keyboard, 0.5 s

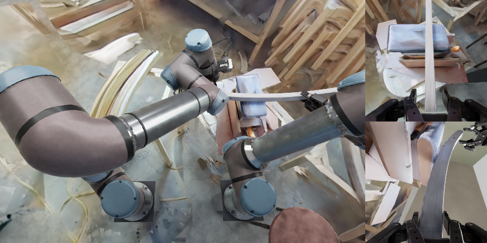R 551 800 485, -61 11 79, -28 -96 -8, 49. L 134 742 472, 30 95 1, 3 0 -100, 52. Camera 1018, -1 91 41, 100 1 0

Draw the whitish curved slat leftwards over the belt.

R> x42 L> f1 x50
